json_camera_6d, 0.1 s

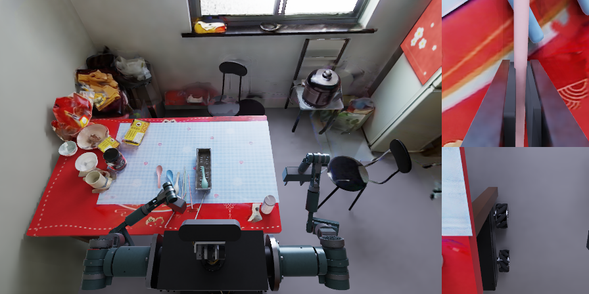R 403 200 1279, 1 53 85, 100 0 -1, 80. L -264 364 1322, -3 62 78, 89 38 -27, 4. Camera 1320, -2 -54 -84
{"right": {"position": [0.403, 0.200, 1.279], "rotation": [0.008, -0.848, 0.531, 1.000, 0.002, -0.012], "gripper": 0.080}, "left": {"position": [-0.264, 0.364, 1.322], "rotation": [0.461, -0.685, 0.564, 0.887, 0.377, -0.267], "gripper": 0.004}}

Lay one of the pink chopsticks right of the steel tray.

{"right": {"position": [0.403, 0.200, 1.279], "rotation": [0.009, -0.848, 0.531, 1.000, 0.003, -0.012], "gripper": 0.080}, "left": {"position": [-0.253, 0.335, 1.301], "rotation": [0.420, -0.712, 0.563, 0.907, 0.318, -0.275], "gripper": 0.002}}
